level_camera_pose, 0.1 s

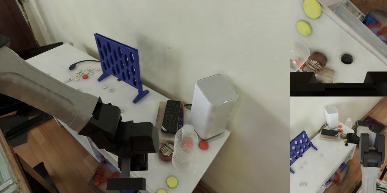R -35 507 313, 27 93 26, -96 25 9, 28. Camera 585, -3 69 72, 100 5 0
R491627328527593526404525509028

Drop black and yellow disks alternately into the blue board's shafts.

R491612335538589525410542488020
